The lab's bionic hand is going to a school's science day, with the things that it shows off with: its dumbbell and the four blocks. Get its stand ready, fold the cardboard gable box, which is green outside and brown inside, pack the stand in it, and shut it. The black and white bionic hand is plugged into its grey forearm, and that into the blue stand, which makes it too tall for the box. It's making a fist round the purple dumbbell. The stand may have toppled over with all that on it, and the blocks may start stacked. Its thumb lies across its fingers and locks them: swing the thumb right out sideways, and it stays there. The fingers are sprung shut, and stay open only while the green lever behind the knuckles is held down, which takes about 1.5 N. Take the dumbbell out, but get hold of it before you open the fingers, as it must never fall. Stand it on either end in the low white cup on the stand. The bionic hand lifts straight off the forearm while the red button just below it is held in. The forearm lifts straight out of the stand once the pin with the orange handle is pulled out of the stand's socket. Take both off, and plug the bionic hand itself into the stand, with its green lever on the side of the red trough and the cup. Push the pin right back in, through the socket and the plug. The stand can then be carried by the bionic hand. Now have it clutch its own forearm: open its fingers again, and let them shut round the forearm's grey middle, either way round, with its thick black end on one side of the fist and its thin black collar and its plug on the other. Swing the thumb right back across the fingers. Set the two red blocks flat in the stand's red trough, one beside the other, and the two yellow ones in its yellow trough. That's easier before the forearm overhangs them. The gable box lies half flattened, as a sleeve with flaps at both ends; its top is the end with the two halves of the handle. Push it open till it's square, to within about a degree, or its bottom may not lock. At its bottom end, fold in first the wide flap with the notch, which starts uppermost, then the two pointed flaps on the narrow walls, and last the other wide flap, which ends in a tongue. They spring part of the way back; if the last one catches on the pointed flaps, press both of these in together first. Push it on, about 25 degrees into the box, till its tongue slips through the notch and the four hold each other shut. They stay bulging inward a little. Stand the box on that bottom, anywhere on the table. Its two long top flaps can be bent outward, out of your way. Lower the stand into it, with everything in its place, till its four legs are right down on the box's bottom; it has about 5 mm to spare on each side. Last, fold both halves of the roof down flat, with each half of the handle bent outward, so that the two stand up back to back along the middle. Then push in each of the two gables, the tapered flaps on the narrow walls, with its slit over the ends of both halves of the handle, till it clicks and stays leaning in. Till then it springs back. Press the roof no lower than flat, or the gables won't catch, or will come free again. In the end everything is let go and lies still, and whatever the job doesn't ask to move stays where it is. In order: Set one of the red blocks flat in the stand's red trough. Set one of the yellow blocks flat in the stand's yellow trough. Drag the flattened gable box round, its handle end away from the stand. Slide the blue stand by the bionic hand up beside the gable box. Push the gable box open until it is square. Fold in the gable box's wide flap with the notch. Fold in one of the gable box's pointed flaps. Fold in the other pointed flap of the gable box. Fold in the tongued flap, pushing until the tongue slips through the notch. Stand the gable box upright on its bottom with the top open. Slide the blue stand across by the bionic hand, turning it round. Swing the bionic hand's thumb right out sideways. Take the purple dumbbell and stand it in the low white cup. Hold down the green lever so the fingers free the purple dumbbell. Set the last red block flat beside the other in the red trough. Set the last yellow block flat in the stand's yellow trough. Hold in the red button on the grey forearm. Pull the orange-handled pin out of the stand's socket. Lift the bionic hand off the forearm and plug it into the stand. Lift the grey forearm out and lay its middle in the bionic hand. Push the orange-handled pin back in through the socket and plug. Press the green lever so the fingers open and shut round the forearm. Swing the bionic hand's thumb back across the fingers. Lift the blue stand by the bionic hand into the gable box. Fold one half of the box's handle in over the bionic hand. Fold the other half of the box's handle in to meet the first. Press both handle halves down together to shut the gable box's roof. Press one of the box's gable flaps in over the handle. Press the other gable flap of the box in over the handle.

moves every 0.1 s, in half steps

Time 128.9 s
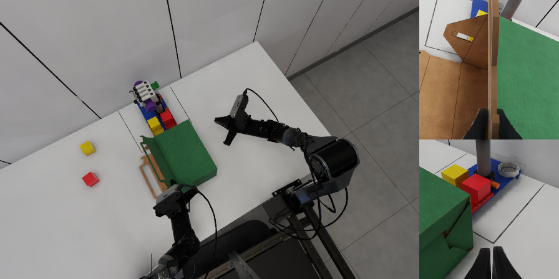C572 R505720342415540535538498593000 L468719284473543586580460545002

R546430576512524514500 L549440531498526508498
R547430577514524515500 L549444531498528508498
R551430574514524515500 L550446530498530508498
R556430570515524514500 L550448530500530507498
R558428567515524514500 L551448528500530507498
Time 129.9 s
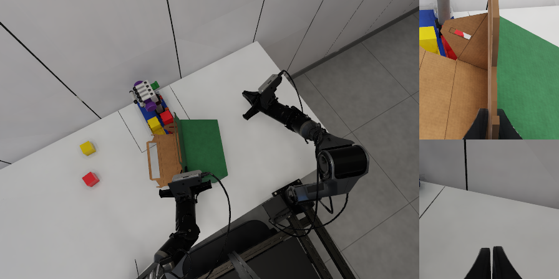C572 R533713368435537566569495572000 L482707294494548588598487514002

R573428550517522510500 L553456524502530508498
R574428548517522510500 L553458524504530509498
R575426547518522508500 L553462524504530509498
R574426544518522508500 L554464523506530510498
R577426539518522508500 L554464523506530510498
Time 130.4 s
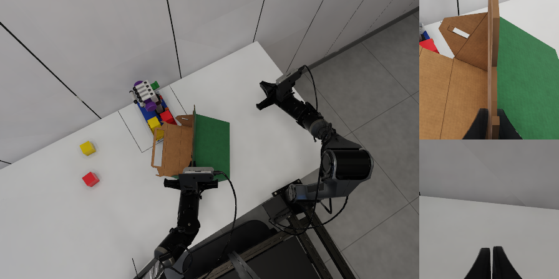C572 R550709376447535577581493558000 L488704297504548587600500496002

R579426535518522508500 L552462522506530510498
R578426532519522507500 L552462522506530510498
R579426528519522504500 L552464522508530510498
R581426525519522504500 L553466520508530510498
R582426523519522504500 L553468520509528508498
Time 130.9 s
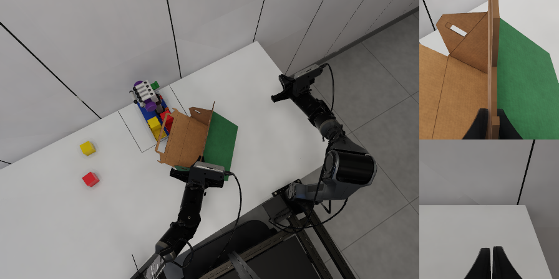C572 R567705381462533586590491543000 L495701301514549586597513477002

R584426519519522504500 L553468520510530511498
R585426518519522504500 L552468519510530511498
R583424517521522503500 L550468518511530509498
R583424509520522502500 L553466517513530510498
R583424505520522502500 L554466518513530510498
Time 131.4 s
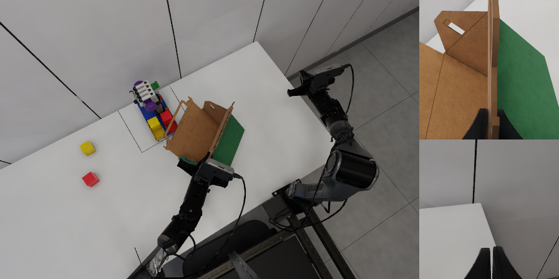C572 R585701383478531592596490527000 L502701304524549584588525461002

R585422502520524502500 L554464518514528511498
R586422500521522501500 L555464521516526512498
R584422499521522501500 L557464522520522514498
R584422499521522501500 L558462523521522515498
R554430499519514500500 L570464527525518520498
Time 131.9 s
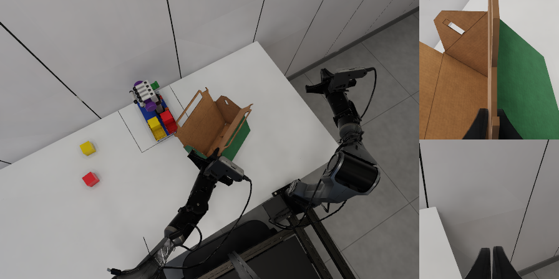C572 R603697383494529595599489509000 L509702308530547583576541450002

R525436501519506500500 L581466532528518524498
R505440503518500501500 L588472536532512528498
R500440504518498501500 L585476541534506532498
R500440504518498501500 L584482543537502531498
R497440505518498501500 L581488543537500531498
